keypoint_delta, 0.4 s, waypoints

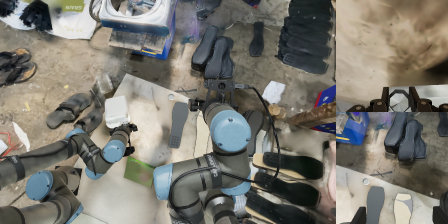R 116 680 201, 3 87 49, 100 1 -9, 88. L -264 1034 179, -10 88 47, -98 0 -20, 30. Camera 1111, -4 97 23, 100 4 0

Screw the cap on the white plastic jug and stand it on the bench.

L509418573552529401494529390
